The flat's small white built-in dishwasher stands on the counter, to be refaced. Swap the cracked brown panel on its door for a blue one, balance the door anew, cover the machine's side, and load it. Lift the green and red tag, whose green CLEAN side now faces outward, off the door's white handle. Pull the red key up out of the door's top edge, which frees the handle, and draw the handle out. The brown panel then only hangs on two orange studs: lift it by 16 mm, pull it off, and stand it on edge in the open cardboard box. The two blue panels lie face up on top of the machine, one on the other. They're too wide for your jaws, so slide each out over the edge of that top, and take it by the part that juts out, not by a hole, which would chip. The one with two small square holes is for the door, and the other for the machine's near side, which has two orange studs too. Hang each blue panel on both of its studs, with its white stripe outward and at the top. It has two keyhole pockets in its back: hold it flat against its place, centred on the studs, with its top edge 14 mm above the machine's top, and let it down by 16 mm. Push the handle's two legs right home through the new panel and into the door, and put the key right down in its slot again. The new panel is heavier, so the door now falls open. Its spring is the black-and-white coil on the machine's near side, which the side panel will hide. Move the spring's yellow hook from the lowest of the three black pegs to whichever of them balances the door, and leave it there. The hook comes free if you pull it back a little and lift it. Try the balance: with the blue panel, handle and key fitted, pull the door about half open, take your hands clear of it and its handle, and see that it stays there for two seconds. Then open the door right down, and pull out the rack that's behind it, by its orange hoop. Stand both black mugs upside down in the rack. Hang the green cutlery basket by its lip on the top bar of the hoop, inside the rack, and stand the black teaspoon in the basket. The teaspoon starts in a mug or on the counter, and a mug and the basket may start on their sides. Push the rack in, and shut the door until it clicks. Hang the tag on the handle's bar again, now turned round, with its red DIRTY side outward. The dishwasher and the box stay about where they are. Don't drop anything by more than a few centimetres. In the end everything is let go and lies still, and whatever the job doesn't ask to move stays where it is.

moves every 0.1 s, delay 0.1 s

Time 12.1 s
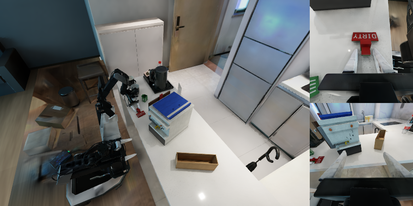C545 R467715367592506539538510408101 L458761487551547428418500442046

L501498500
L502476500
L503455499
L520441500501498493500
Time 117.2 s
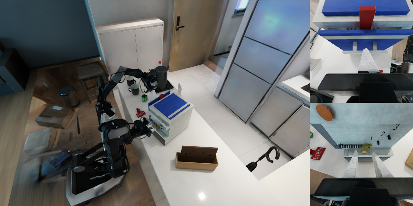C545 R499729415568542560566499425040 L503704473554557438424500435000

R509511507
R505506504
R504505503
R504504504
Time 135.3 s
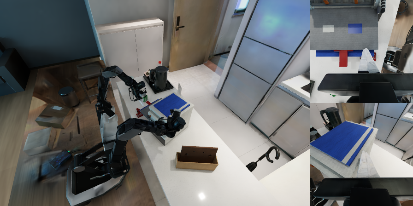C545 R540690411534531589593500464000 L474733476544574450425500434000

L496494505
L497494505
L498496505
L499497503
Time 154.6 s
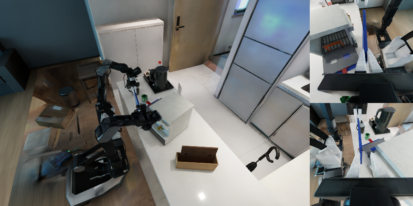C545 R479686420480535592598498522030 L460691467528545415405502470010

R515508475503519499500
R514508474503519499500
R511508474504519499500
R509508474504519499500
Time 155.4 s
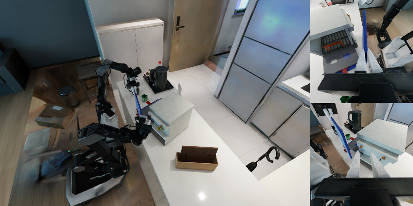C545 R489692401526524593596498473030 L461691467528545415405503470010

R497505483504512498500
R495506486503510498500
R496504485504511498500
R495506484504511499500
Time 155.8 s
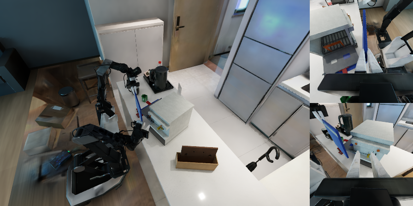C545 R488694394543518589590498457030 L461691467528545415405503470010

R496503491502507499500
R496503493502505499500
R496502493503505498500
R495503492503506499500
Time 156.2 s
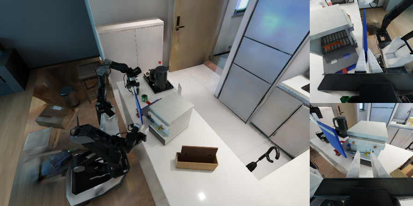C545 R487695391551514585586499448030 L461691467528545415405503470010

R495503493502506499500
R495503493502505499500
R496503493503505499500
R497502495502504499500
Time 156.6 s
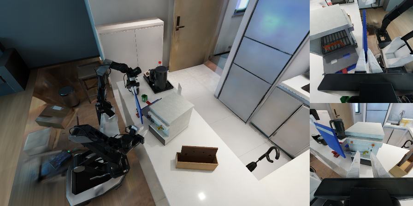C545 R485696388557510581582500442030 L461691467528545415405503470010

R498502498
hold
hold
hold
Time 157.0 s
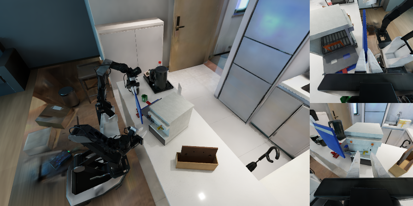C545 R484696387559509580581499441030 L461691467528545415405503470010

L503505486504499499491
L505509472508499498491
L503511460510501496491
L500509471506502498491
L502508472505498500491
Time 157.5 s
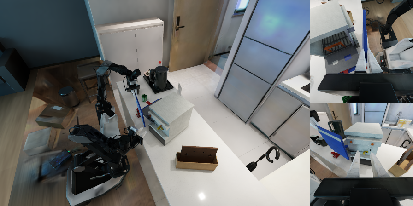C545 R484696387559509580580500441030 L463694458531552421406508468010

L506510470507493502491
L505509462508494501491
L511508462504491502491
L518507465502487504491
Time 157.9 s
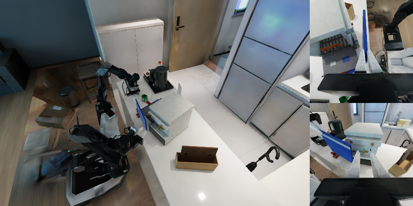C545 R484696387559509580580500440030 L466698448538560430409508458010

L513504476501492502491
L514501476498494500491
L520498474495490499491
L524497469494490497491
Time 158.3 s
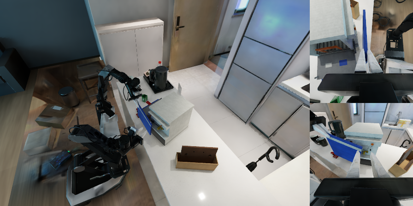C545 R484696387559509580580500440030 L472699439545561435416503446010

L518497469493493496491
L513496472494496496491
L510493477494497496491
L509493482495497496491
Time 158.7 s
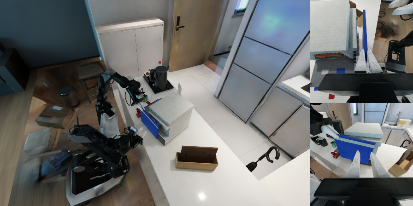C545 R484696387559509580580500440030 L480699429553554435422501438010

L507494485496497497491
L505495487497498497491
L503496491498499498491
L504497496
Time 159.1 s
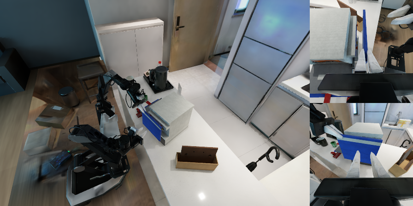C545 R484696387559509580580500440030 L482698424556550434424500435010

L506497499499499498491
L508499501
L509499501498499498491
L510500502
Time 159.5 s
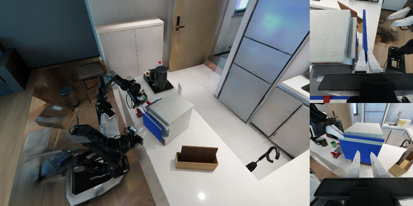C545 R484696387559509580580500440030 L484698423557549433424500435010

L507498502
L504498501
L502496500
L502496500
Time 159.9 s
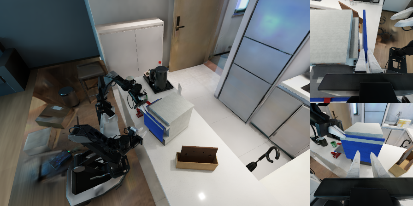C545 R484696387559509580580500440030 L485698424557548433424499435010

L502497500
L501498500
L501498500
hold
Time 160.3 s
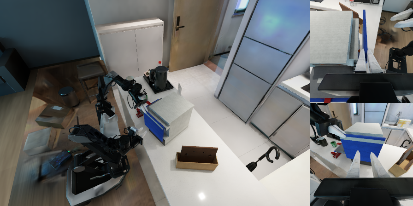C545 R484696387559509580580500440030 L486698424557547433424499435010

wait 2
L501496501500499499491
L503492502
L502493502
L502496501
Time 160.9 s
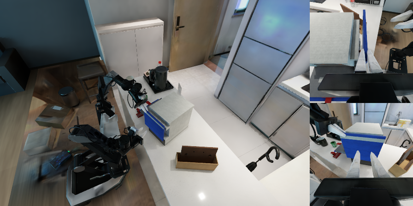C545 R484696387559509580580500440030 L486696424558547434425500434010

hold
hold
hold
hold
hold
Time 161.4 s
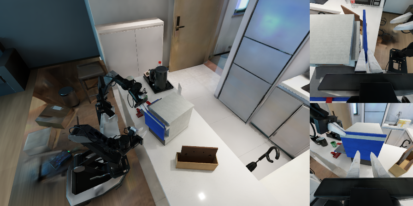C545 R484696387559509580580500440030 L486695424559546434425500434010

hold
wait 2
L502501502501499500491
L504502504501498500491
L503502504
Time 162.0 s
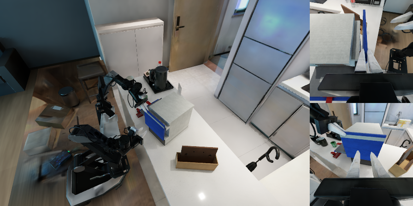C545 R484696387559509580580500440030 L487696425559547434425500434010

L504501504
L504501504
L505501504
L505500505
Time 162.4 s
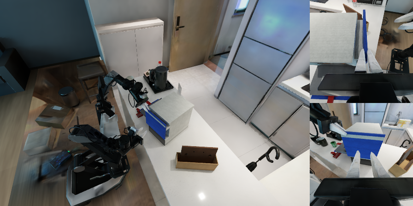C545 R484696387559509580580500440030 L488696426560547435426501433010

L506500506
L506500506
L505500505
L505500504
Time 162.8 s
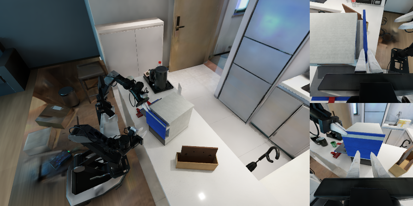C545 R484696387559509580580500440030 L489696427558547434425500434010

L505500504
L504500504
L504500504
L504500504
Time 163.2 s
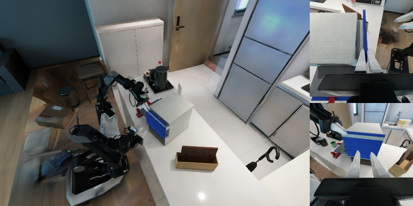C545 R484696387559509580580500440030 L489696427558547434425500434010

L504500504
L504500504
L504500504
L500500500500500500491
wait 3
L500503500
L499506499
L499510499501500501491
L498512500
L498511500502500502491
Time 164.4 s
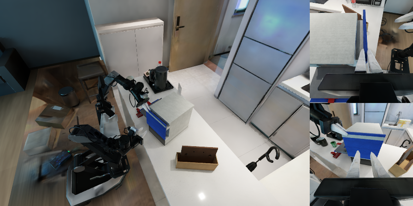C545 R484696387559509580580500440030 L489697426559546433425500434010

L498512501503500502491
L498514501503500503491
L498515501503500503491
L496513499502500502491
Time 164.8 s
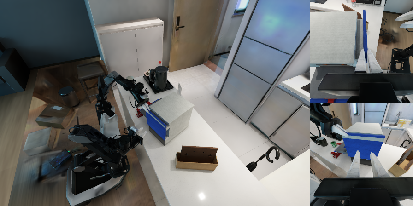C545 R484696387559509580580500440030 L489698426558547434425500434010

L494510497
L495508497
L495508497502500502491
L496507497502500502491
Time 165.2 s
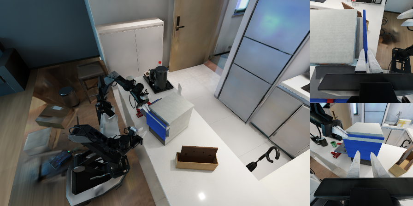C545 R484696387559509580580500440030 L489699427559547434425500434010

L496507497
L496507497502500502491
L495508497502500502491
L496507498
L496506498
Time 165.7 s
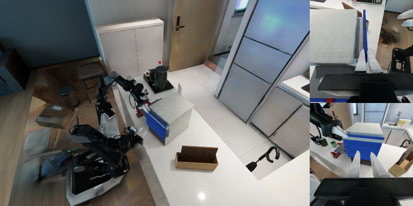C545 R484696387559509580580500440030 L489699426559547434426500433010

L497506498
L497505499
L498505499
L498505499
L498505499
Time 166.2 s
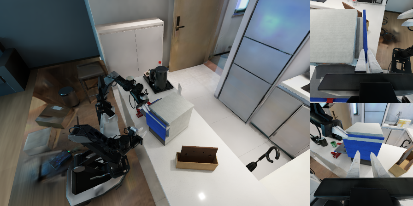C545 R484696387559509580580500440030 L489699426559547435426501433010

L498505499
L498505499
L498505499
L498504499
L498504499501501502517
L498504499501501502517
L499501498499502501513
L502493498497501498500
L502494499
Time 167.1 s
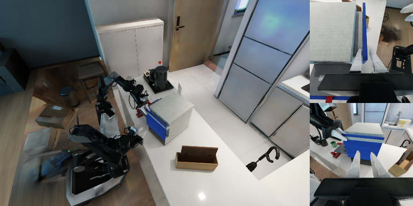C545 R484696387559509580580500440030 L488702426558551436426501433026

L501494500
L500494500
L493487509
L485481519
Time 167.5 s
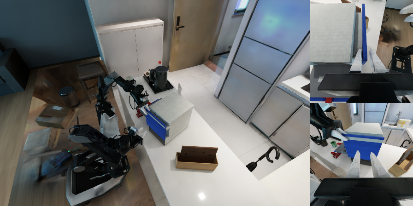C545 R484696387559509580580500440030 L488702426558550435425500434026

L481479529
L482479533499500497500
L492497533498500498511
L500513532497501500511
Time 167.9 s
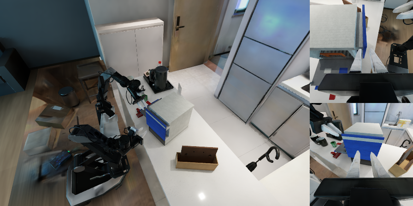C545 R484696387559509580580500440030 L481697436558548434425501434028

L504521529498501501506
L510525524497500502500
L516524518496500502500
L519527516496500503500
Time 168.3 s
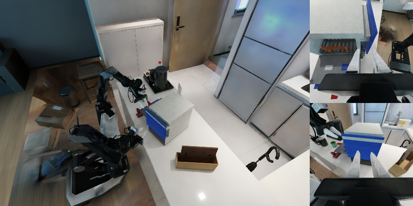C545 R484696387559509580580500440030 L483704445555546431423497436036

L522530516497500502500
L523527517497499499500
L522523516498498498500
L514516511
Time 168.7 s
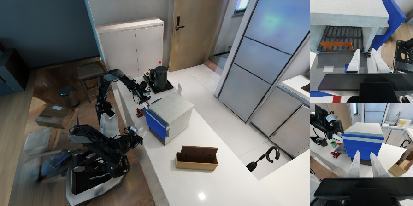C545 R484696387559509580580500440030 L491715450555544429423493437036

L512510509499499496500
L512507509499499495500
L512508511500499495500
L510509509500499496500
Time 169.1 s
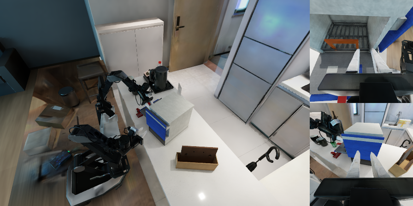C545 R484696387559509580580500440030 L496719454557541429424496436036

L508506507499499497500
L506504506
L505503506500499498500
L506502506500499497500
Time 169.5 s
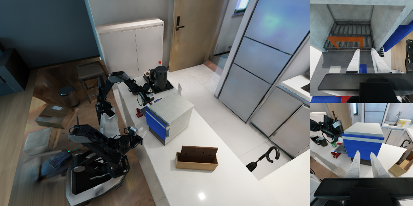C545 R484696387559509580580500440030 L499722456559539429424498435036

L506503505500499497500
L505503505
L503502503
L502499502
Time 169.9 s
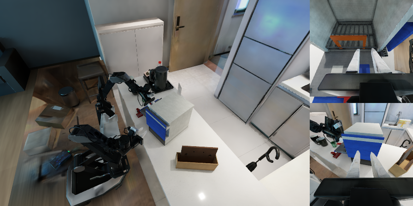C545 R484696387559509580580500440030 L500724458560538430425499434036

L501497501
L501497501
L501497501
L501498501
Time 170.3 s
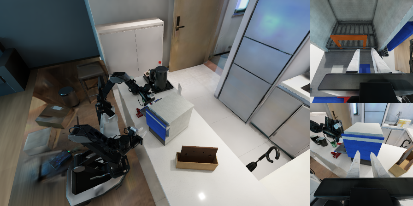C545 R484696387559509580580500440030 L500724458561538430425499434036

L500498501
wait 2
L505503494
L510506488
L512507485
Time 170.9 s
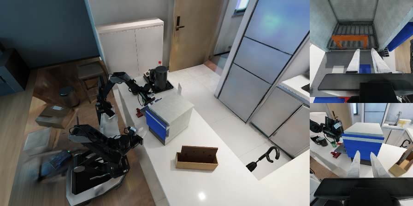C545 R484696387559509580580500440030 L502724458561537430425500434036

L509508484
L507506486
L504504491
L504503492
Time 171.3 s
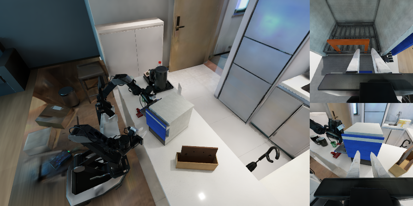C545 R484696387559509580580500440030 L505726454561537430424500434036

L504502492
L504503491
L504505490
L504505491
